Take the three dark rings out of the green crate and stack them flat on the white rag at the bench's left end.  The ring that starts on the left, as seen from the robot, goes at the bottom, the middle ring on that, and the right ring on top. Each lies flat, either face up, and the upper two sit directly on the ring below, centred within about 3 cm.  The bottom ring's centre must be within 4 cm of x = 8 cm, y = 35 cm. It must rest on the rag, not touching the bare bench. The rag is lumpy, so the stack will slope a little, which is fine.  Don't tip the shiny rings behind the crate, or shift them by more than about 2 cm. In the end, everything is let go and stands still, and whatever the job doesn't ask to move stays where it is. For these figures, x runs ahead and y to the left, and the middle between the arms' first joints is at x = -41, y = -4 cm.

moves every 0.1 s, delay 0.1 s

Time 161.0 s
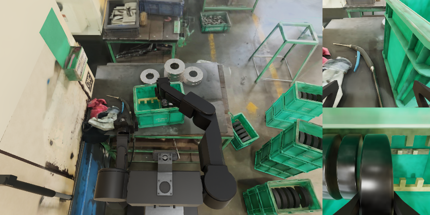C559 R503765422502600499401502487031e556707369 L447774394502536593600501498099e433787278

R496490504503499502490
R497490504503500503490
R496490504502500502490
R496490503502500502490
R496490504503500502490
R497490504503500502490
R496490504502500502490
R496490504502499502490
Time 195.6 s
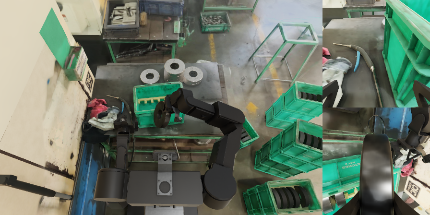C559 R505728378453588497412453488031e591708361 L447774394502536593600501498099e433787278

R498494504502501505490
R497494504502501505490
R497494503502501504490
R498494503501501504490
R497494504502500504490
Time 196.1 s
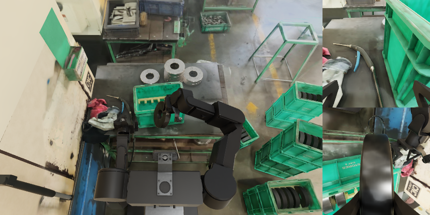C559 R505728378453588497412453489031e591708361 L447774394502536593600501498099e433787278

R497494504502500505490
R497494504502501504490
R498494504501501504490
R500495491501496505490e506508496
R506496466501486505490e516508491
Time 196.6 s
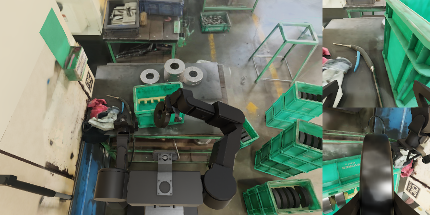C559 R505728378453588497413453488031e591708360 L447774394502536593600501498099e433787278

R509496454501482504490e520508489
R508496468501489504490e514508492
R501495492502497505490
R499495511502504505490
R498495510501504505490
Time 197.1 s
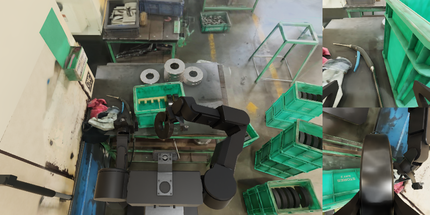C559 R507728363455588487416453471031e596707358 L447774394502536593600501498099e433787278

R498495507501503505490
R498495507501502505490
R498495508501502505490
R499495508501502505490
R499495507500503505490
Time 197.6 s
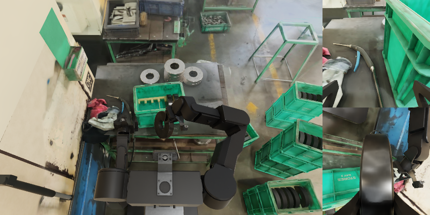C559 R507728364455588488416453472031e596707358 L447774394502536593600501498099e433787278

R498495507500503505490
R498495507501502505490
R499495507501502505490
R499495507500503505490
R498495507500503505490
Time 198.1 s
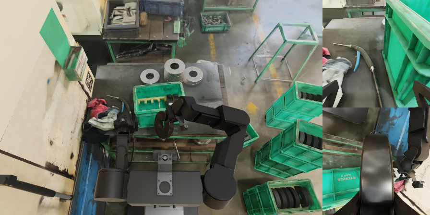C559 R507728364455588488416453472031e596707358 L447774394502536593600501498099e433787278

R498495507501502505490 L499496498500501500486
R498495507501502505490 L499492496499503500486
R498495507500502505490 L497481492499506499493
R499495507500503505490e506497497 L492469488500507500500
R499495508500503505490e508494496 L489460486501508501500
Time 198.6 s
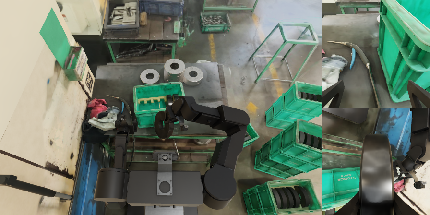C559 R507729364454588488417452472031e596707358 L448772391509540591600498491084e430786278

R501492509502502503490 L491457485501509500500
R501491511503503504490 L490457488502508501500
R499491510503502504490 L492456489502509501500
R499491509502502504490e506492497 L495457487501511500500
R499491509502502504490e507489497 L494460489502509501500
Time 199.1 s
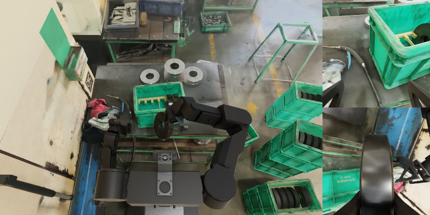C559 R507729363454588487417452473031e597705358 L446757383526544586596494474084e416781280

R501490510503503504490 L503466491501510501500
R500491511502503504490 L514470491499514499500
R499492509502502504490 L523474494500516499500
R498492509502502505490 L529480496500516500500e477483525
R498491509502502505490e506494497 L536486496498518499500e478482527
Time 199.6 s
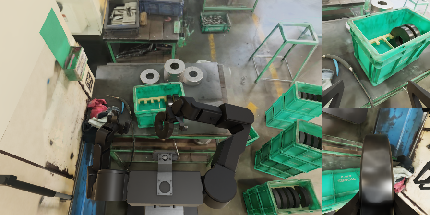C559 R507729363454588487416453473031e598701357 L451744378547545576588489453084e406775289

R498491508502502505490e506493497 L536489495497519500500
R500490510502502503490 L535488497497518499500
R499491510502502504490 L536489498497518498500e486481534
R498491510502502505490 L535491499497517498500e484477533
R498491510502502505490 L526496499496514502500
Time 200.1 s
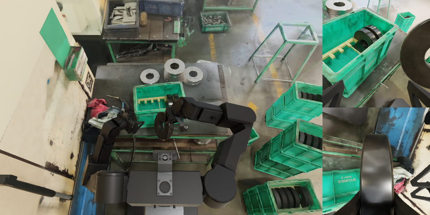C559 R507730363455588487416453473031e599698357 L471738375571546554566483427084e400769302

R498490510502502505490 L519496501497509500500
R498490510502502505490 L517496501498508499500e491484519
R498490510502502505490 L518496499498509498500e489482518
R498490510502502505490 L511498501498507501500
R499490510501502505490 L507498503498504500500
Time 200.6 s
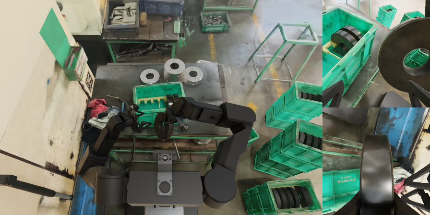C559 R507729363455588487416453472031e599698357 L481736373579547538552479418084e396761313

R499490510502502505490e505498497 L508499501499504500500e494488511
R498491511502503505490e505497497 L509497500499504500500e492486511
R499490511502503504490 L505498501499504501500
R498490511501503505490 L505497502499504500500
R498490511501503505490 L503500502
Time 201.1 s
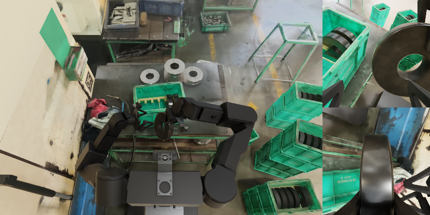C559 R507730363455588487416453472031e600697357 L484735373582547532547477415084e395757317

R498490511501503505490 L505498501e494489507
R498490511501503505490 L505498500500502500500e493488508
R498490511502502505490 L501498500
R498490511502502505490 L499498502
R498490511501503505490
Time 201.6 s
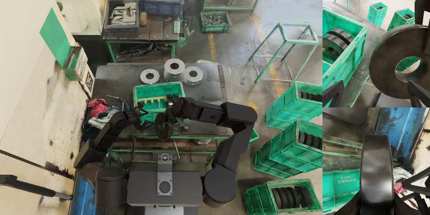C559 R507730363455588487416453472031e600697357 L486735373583547530544476414084e394755319

R498490511501503505490
R498490511501503505490
R497489511501502505490
R497489511501502505490
R497490511502503505490
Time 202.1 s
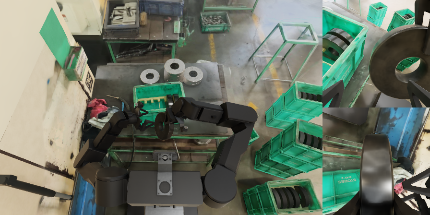C559 R508730363455588487416453472031e600696357 L486734373583547529544476414084e394755319

R497490511502503505490
R497490510502502505490
R497490509501501505490
R497490509501502505490
R498490510502503505490
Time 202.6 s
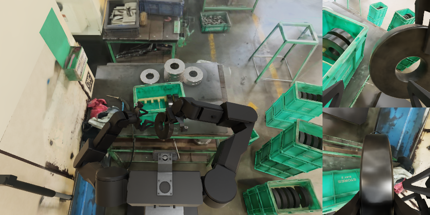C559 R508730363455588487416453472031e600696357 L486734373583548529544476414084e393754319

R497490510502502505490
R497490509501502506490
R497490509501502506490
R497490510501502505490
R498490510501502505490
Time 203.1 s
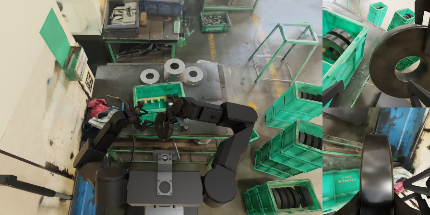C559 R508730363455588487416453473031e600696357 L486734373583548529544476414084e394754320

R497490510501502505490 L504502499
R497490510502502505490 L508504498
R497490510502502505490 L517508497500501499500
R497490510502502505490 L523510496
R497490510502502505490 L521507495
R497490510502502505490 L518507497
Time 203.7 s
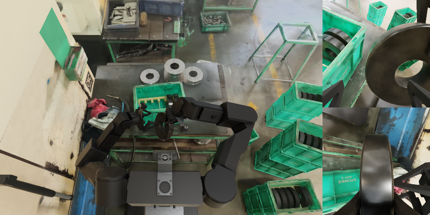C559 R508730363455588487416453472031e600696357 L491737373583548529544476413084e396756321

R497490510502502505490 L516508501e510505506
R497490510502502505490 L518509500e511506506
R497490510502502505490 L514507502
R497490510502502505490 L511503503
R497490510502502505490 L511502503
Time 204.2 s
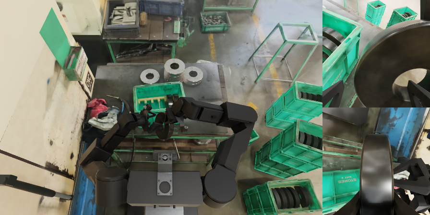C559 R508730363455588487416453472031e600696357 L497741373583548528543476413084e400758323

R497490510502502505490 L510503503
R497490510502502505490 L510502503
R497490510502502505490 L510502503500500499496
R497490510502502505490 L510501503
R497490510502502505490 L507500502
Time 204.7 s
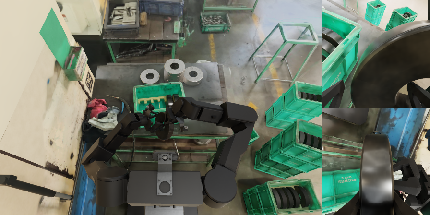C559 R508730363455588487416453472031e600696357 L500743374583548528543475413082e402759324

R497490510502502505490 L505499501
R497490510502502505490 L504498500501500500460
R497490510502502505490 L504498500501500500460
R497490510502502505490 L504498501501500500460
R498489510501502505490 L503499500501500500460
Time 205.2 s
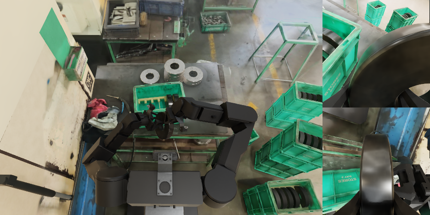C559 R508730363455588488416453472031e600696357 L501743374583548528543474414055e403759325

R497489510501502505490 L503499500501500500460
R497489510502503505490 L502499500501500500460
R496489510502502506490
R496489509501502505490
R496490509501502505490
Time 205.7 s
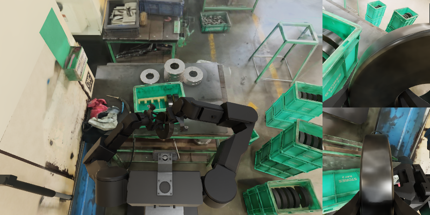C559 R508730363455588488416453473032e600696356 L501743375583548528544475413055e404759325

R496489509501502506490
R496489509501502505490
R496489509501502505490
R496490509501502506490
R496490509501502506490
R496490509501502505490
R496490509501502505490
R496489509501502506490
R496489509501502506490
R496490509501502505490
R497492508500501507490 L501498501500500502490
R499494507499501508490 L501495502500500504490
R500497506498502509490 L501493502500500505490
R499501503496502510490 L500494501499500505490
R500505501495501509490 L500494501499500505490
R500506501495501508490 L500491503500500504490e495482516
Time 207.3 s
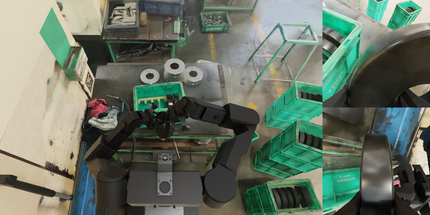C559 R509729364450586487419448473031e603699354 L501742375579555527545477414055e405757329

R499504501496501507490 L501490503e493482514
R499505500496501507490 L498490504502499503490
R498508499495500508490 L497491501501500504490
R499508499495500507490 L498491501
R498506499496501505490 L498490502e492485508
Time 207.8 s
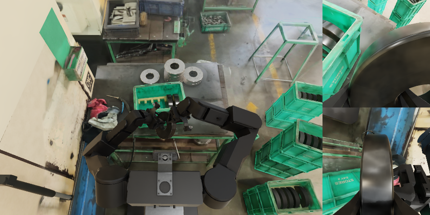C559 R511731364445582485422443475031e606703352 L502743375575561525546478414055e404753333

R498505500497501504490 L498489503e492486506
R497504499497500504490 L497488502
R497505500496501504490 L497489502
R497505500497501503490 L497490502
R498505499497500502490 L499490501
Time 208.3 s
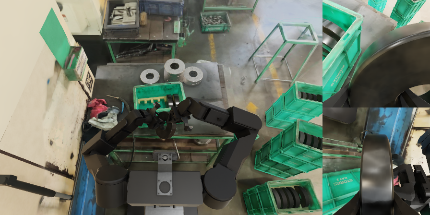C559 R511731364443581485423441475031e607705351 L502743375574562525546479414055e403751335

R499504499 L499490501
R500505499 L500492501
R500506499 L501493501
R500506499 L501493500
R500505499 L501494500
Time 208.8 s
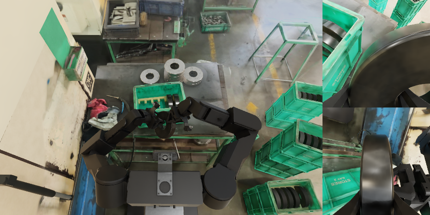C559 R510730365441579484424439476031e607706351 L501743375574562526547480414054e402750335

R500505499 L501494500
R500504499 L501494500
R500504500 L501494500
R500503500 L501495500
R500503499 L501495500
R500503499 L501495500
R500503499 L501495500
R500503499 L501495500
L501495500
L501495500
R500501500500500500530 L501494500
R500501500500500500530 L501494501501500500490
R500500500500500500522 L501493501
L502492502e496490506
